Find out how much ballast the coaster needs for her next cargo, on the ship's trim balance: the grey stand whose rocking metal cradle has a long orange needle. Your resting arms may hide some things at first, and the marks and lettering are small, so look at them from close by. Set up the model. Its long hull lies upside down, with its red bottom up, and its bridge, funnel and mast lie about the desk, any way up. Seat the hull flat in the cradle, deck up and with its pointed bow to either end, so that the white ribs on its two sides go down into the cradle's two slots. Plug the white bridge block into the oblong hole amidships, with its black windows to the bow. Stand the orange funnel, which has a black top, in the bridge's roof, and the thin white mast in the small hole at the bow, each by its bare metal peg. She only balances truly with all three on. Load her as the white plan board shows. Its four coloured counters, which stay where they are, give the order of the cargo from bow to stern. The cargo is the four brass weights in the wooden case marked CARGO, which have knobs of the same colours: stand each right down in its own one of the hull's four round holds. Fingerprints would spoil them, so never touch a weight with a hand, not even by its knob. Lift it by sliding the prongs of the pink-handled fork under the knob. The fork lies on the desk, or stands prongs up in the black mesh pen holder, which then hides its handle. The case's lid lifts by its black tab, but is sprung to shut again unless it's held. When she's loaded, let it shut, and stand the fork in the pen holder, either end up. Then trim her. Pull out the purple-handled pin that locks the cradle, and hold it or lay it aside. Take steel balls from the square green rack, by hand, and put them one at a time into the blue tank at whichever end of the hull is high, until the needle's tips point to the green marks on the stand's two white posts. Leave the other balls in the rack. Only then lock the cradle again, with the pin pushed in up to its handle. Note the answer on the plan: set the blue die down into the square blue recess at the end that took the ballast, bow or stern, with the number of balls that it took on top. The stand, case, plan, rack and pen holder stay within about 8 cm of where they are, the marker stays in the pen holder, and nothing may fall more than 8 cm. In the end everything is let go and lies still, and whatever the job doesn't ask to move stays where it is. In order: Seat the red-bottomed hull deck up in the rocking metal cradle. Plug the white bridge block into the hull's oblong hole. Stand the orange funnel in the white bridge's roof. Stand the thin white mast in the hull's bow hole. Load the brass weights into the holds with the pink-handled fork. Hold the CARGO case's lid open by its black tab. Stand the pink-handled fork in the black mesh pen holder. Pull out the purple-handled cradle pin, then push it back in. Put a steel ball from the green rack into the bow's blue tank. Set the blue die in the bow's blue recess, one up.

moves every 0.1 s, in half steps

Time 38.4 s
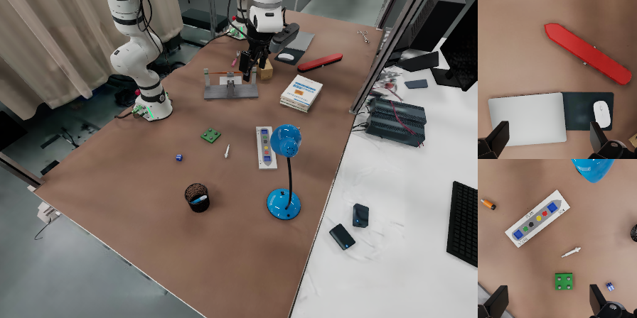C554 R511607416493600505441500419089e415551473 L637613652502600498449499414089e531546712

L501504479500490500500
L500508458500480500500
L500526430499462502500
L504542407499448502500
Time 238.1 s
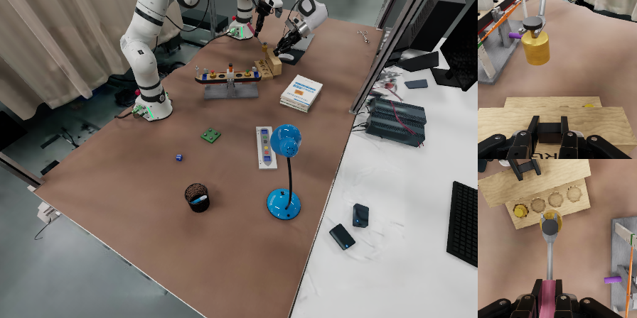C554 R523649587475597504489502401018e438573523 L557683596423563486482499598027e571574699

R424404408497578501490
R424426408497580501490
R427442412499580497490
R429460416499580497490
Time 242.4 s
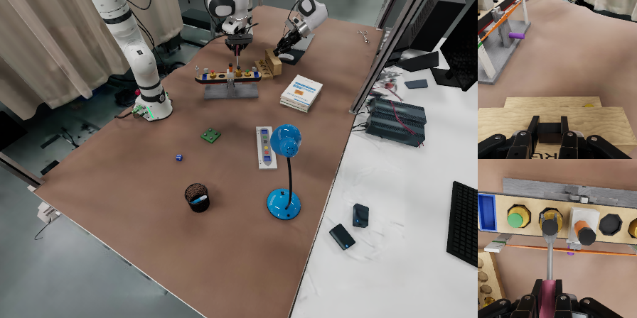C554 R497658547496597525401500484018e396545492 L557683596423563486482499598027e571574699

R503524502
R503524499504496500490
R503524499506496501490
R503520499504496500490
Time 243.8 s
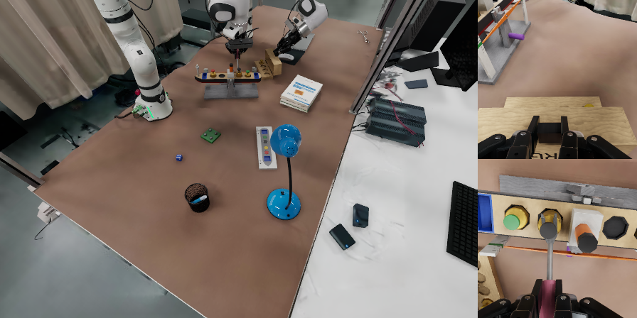C554 R497662547496596528401500483018e398545493 L557683596423563486482499598027e571574699

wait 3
R500500512
R498500522
R496500530
R497500536
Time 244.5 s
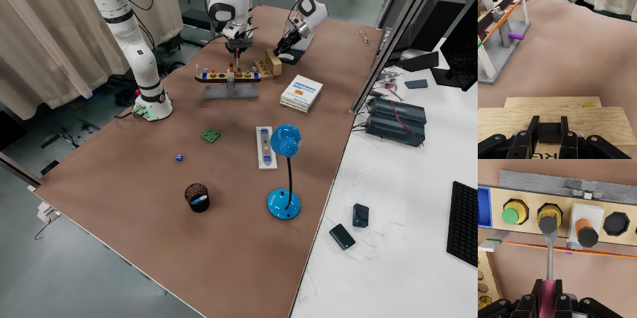C554 R496662550496596528402501482018e398545493 L557683596423563486482499598027e571574699

R496498537
R498498538
R498496543
R500496547
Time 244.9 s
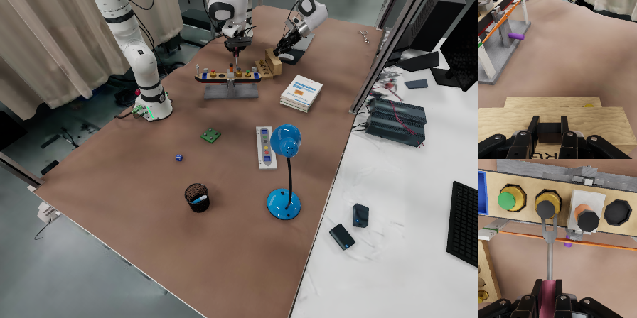C554 R495662553495596528402501481018e398545494 L557683596423563486482499598027e571574699

R500496551
R500496554
R507498570500492500490
R513498587500480500490
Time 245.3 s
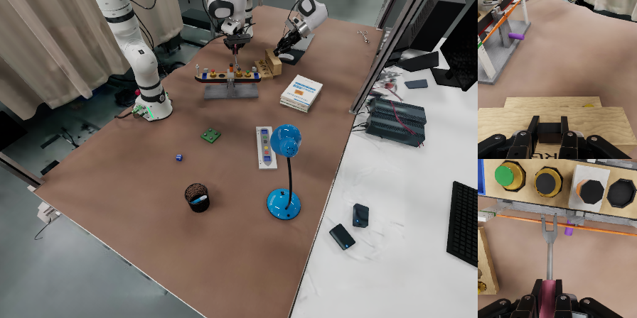C554 R494662562495596528402501479018e400546497 L557683596423563486482499598027e571574699

R523504607497454501490
R526512620497430501490
R530522613495412504490
R535530602495402504490
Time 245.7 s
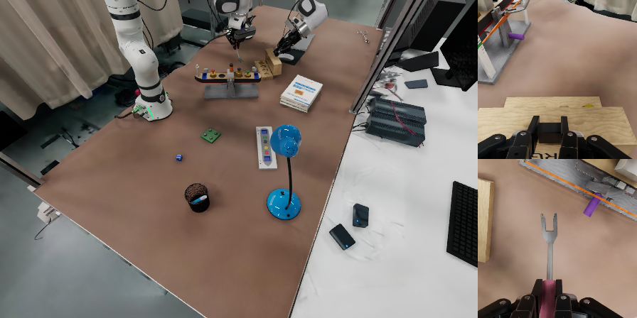C554 R495663578488596526415503448018e409549505 L557683596423563486482499598027e571574699

R539536586493398503490
R542542574493396503490
R546548567492396502490
R548552564493396500490
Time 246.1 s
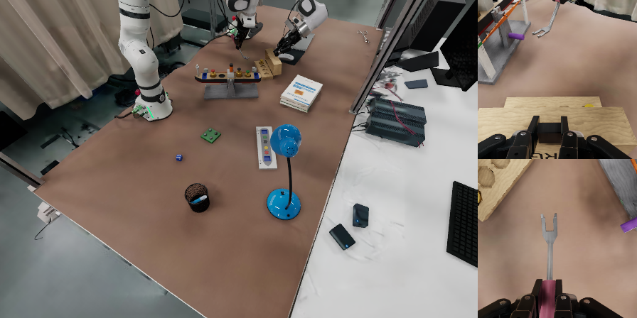C554 R499670589478596516452503412018e422558516 L557683596423563486482499598027e571574699

R558564563493396500490
R564574564493398500490
R570580558493414500490
R572582555495428501490
